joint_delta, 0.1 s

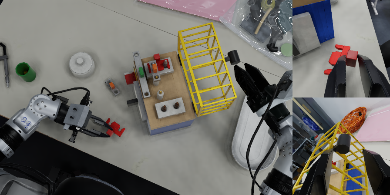R joints -58 -53 6 35 76 53 45, 412 -153 222, 63 77 -8, 56 -52 -64, 39. L joints -12 55 -19 -3 -33 -9 -63, 200 92 55, 4 -94 -34, -100 -5 2, 15. Camera 101 -53 940, 24 9 -97, 37 -93 0

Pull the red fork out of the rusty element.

R500500500500500500500501 L492474484568525444463485
